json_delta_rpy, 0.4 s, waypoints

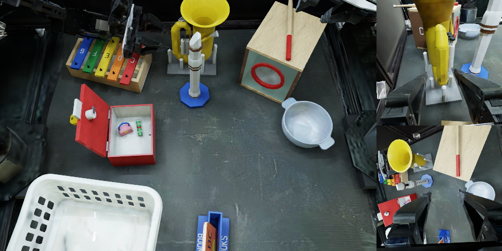R 148 -211 331, 43 24 -87, -19 -92 -35, 45. L 302 66 94, -15 -98 -15, -99 15 1, 45. Camera -296 21 770, 45 -1 -89, -2 -100 -1

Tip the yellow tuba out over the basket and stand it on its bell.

{"right": {"position": {"x": -0.2, "y": -0.2, "z": 0.0}, "rotation": {"roll": 0.1, "pitch": 0.0, "yaw": 0.1}}, "left": {"position": {"x": -7.4, "y": -15.1, "z": -3.2}, "rotation": {"roll": 0.3, "pitch": 0.1, "yaw": 2.0}, "grip": 0.77}}
